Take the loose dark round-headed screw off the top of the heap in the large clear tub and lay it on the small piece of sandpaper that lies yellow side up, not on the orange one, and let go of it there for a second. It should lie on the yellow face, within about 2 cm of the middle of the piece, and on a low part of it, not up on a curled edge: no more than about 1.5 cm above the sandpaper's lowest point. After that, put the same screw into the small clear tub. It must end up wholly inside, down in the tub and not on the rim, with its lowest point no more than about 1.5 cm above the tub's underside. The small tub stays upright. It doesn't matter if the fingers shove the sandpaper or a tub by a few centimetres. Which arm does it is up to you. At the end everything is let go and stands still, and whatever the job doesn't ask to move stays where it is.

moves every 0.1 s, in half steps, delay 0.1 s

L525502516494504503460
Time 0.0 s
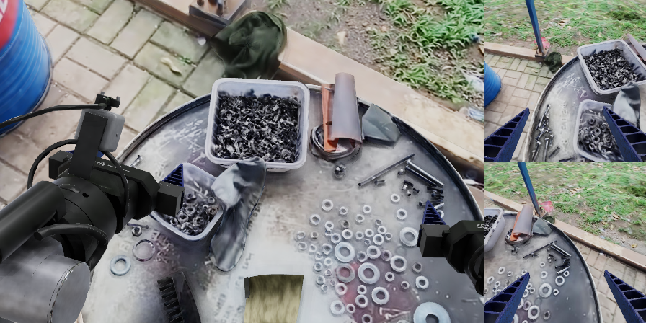C563 R571662320500557582600501500104e565660214 L467664336528557577595497468103e437660235

L550504532489508506460
L557500535491510506460e485480580
L554500533489508506460e477474581
L559504535488510510460
L563502538489512508465
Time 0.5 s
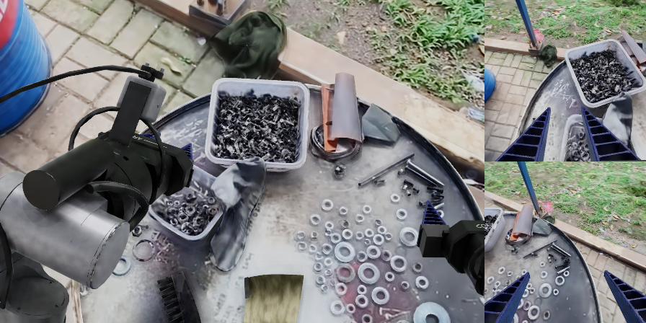C563 R571662320500557582600501500104e565660214 L480665344530566569592499462029e437656251

L559504538487510506481e506460580
L561504538487510506493e504452583
L555502537490510510500
L559504535487510508500
L563506536485510509500
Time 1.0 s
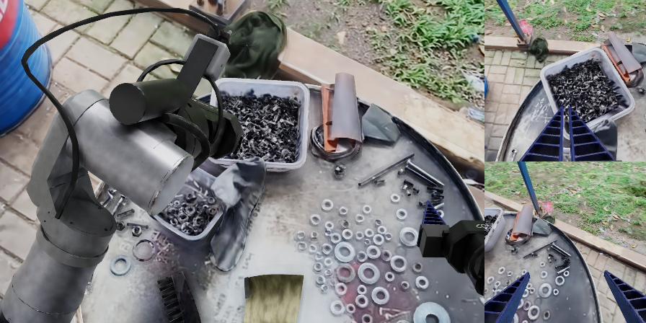C563 R571662320500557582600501500104e565660214 L495666354531575559589500454010e443645269

L559506536487508508500e527438562
L559512535487508508500e526436556
L549516536489508508500
L546516529489508506500
L532512521493506505500
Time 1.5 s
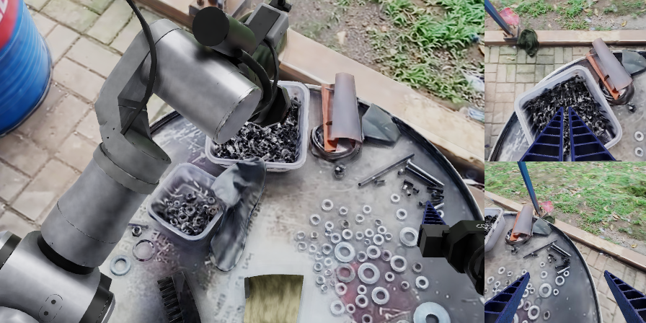C563 R571662320500557582600501500104e565660214 L509669363530582548585499447009e451632281

L525514516496504503500
L520520511496502503500e509474515
L515520507e504476513
L508516511
L507514507498502500500
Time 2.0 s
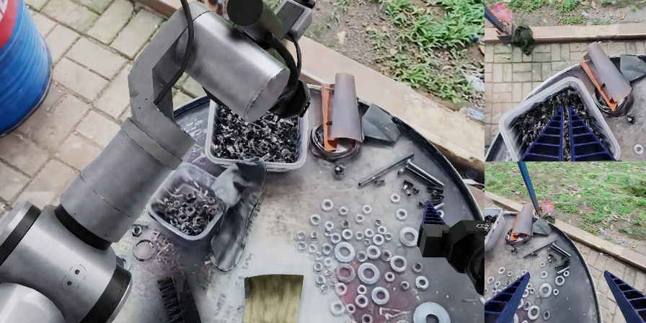C563 R571662320500557582600501500104e565660214 L514673366530584545584500446009e456626285

L509510505
L507508505
L509508505
L509508505498500502500e504480510
L507506505e502478510
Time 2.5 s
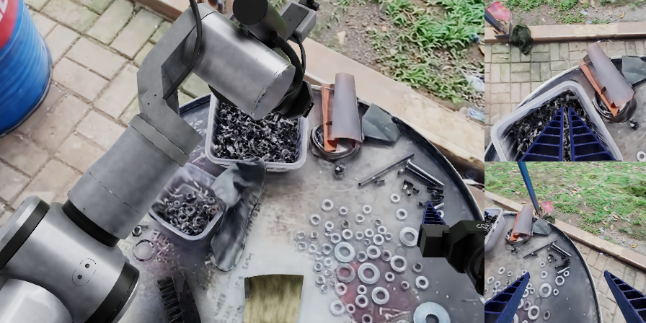C563 R571662320500557582600501500104e565660214 L517675366531585543583498445009e458624286

L499502506
hold
hold
hold
L503500506
L506502509500496500500
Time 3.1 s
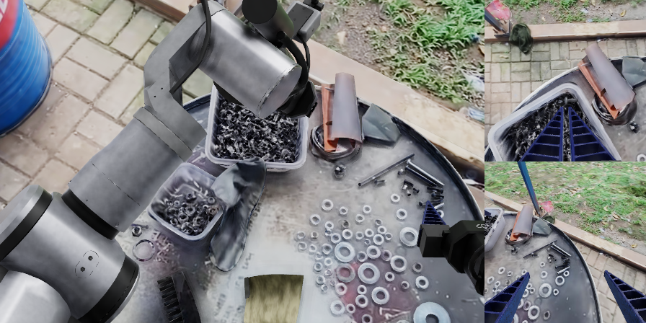C563 R571662320500557582600501500104e565660214 L517676368529585544584500445009e459621287

L508502509
L505502505500496500500
L503502506
L505502507500496500500
L508502509500494500500
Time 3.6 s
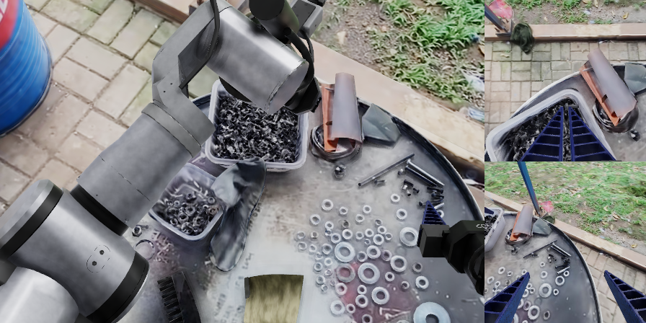C563 R571662320500557582600501500104e565660214 L518676370528585545585499448009e461619287

L505502505e503484506
L503506504500496500500e499486506
L497510507
L503510504500496502500
L500500500500500500500
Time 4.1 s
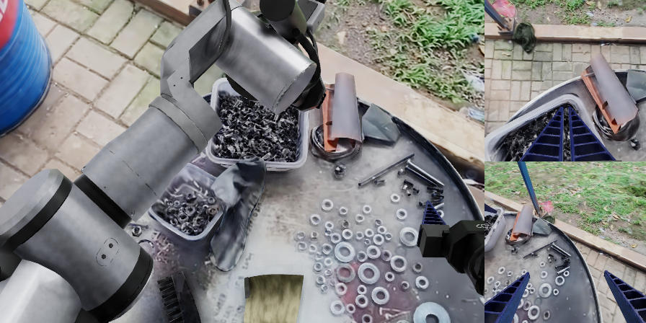C563 R571662320500557582600501500104e565660214 L519677371526585546588499452009e463617288

L500500500500500500500
hold
hold
hold
hold
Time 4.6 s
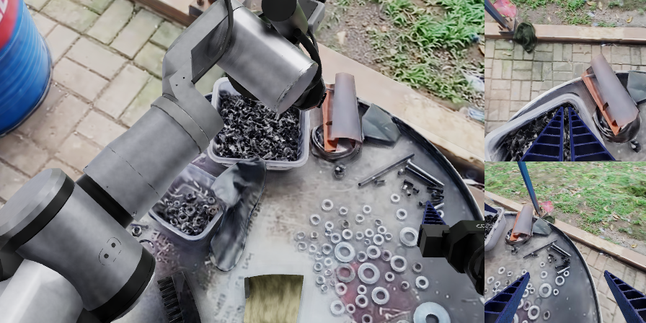C563 R571662320500557582600501500104e565660214 L519677371526585546588499452009e463616288

L500502498
L497504496500504502500
L497508496
L496510499
L498510498
L500508498
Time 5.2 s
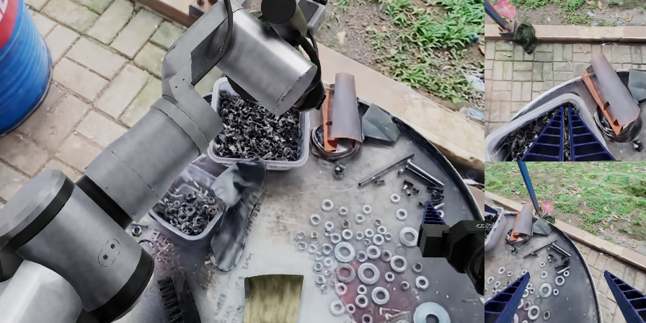C563 R571662320500557582600501500104e565660214 L519678371526585546587500450009e463617288

L500508498
L500508498
L500510498
L500500500
L500500500
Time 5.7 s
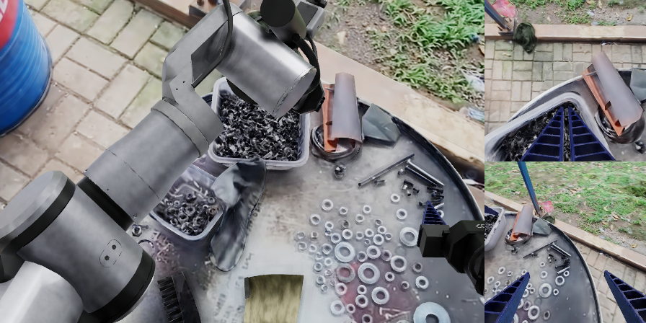C563 R571662320500557582600501500104e565660214 L519679371526585546587500450009e463617288

hold
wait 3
L502502498
L503502495500500498500
L501504496
L500504498
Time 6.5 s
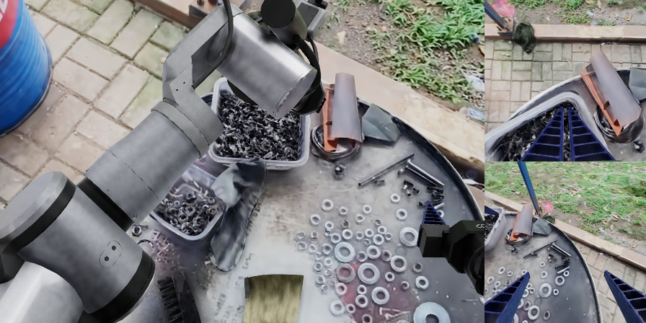C563 R571662320500557582600501500104e565660214 L519679370527585546587499450009e463617287

L498504500
L498504502
L498506502
L498506500
L500500500
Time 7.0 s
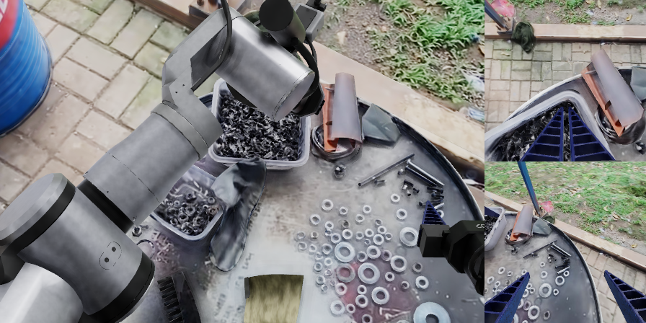C563 R571662320500557582600501500104e565660214 L519680371527585546587499450009e463618287

hold
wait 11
L495502497
L491502495
L489504494
L491502495
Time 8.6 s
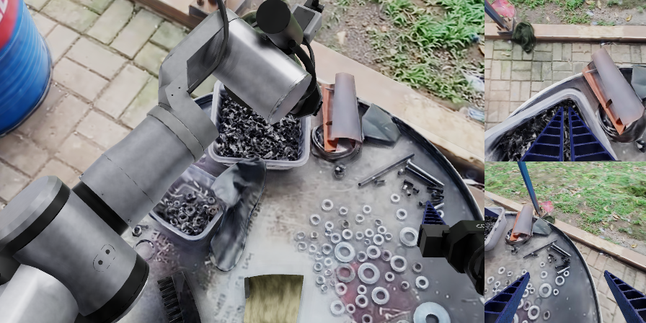C563 R571662320500557582600501500104e565660214 L518680370527584546587499450009e461619287

L491502493
L491502493
L489502494
L493502495e483498505
L491502493e483496505
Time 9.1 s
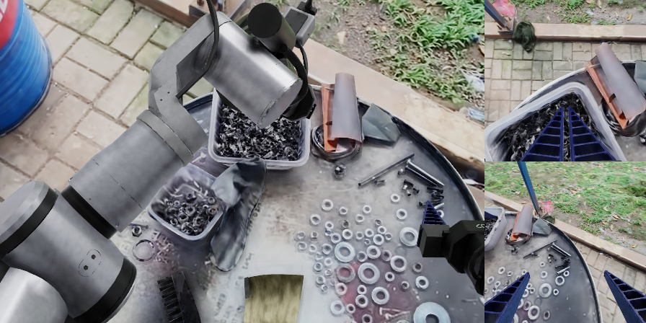C563 R571662320500557582600501500104e565660214 L516680369527585546587499451009e457621287

L491500493
L490502492
L493502493
L497498494496500501522
L501492496494500503522
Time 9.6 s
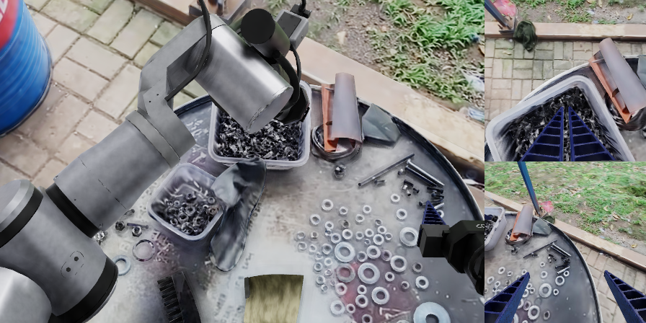C563 R571662320500557582600501500104e565660214 L514680367527585545587499450017e454621288

L502488498494502503514
L504490497
L501494494496500501500
L504494489494500503500
L504494487494500503500
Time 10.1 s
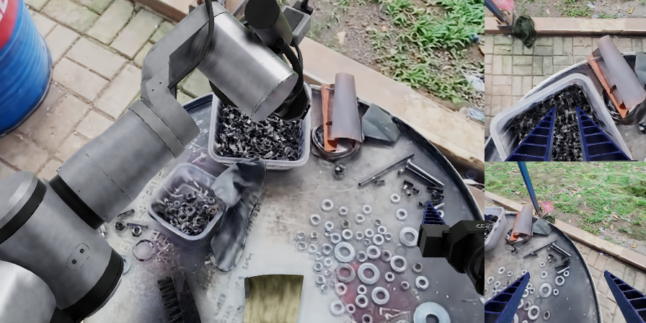C563 R571662320500557582600501500104e565660214 L514678367525587542586500450031e456619288

L506494487494502503500
L503498491
L504498497
hold
hold
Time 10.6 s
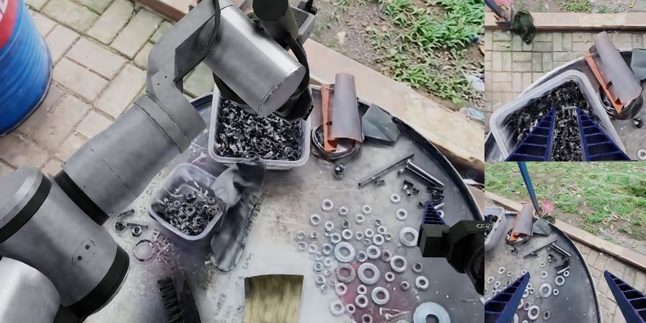C563 R571662320500557582600501500104e565660214 L514678365524589540586500449031e457617289

hold
hold
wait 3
L501502496500498498500
L501504492500496498500
L497508494500494500500
